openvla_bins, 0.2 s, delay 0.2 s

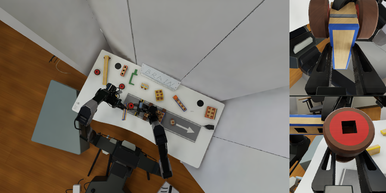R -116 80 1261, -99 -14 -5, 12 -94 32, 31. L -154 89 1227, 74 52 42, 59 -20 -78, 31. Camera 1430, 0 -11 -99

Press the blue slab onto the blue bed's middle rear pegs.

130 128 132 125 128 128 115 128 128 128 128 128 128 0
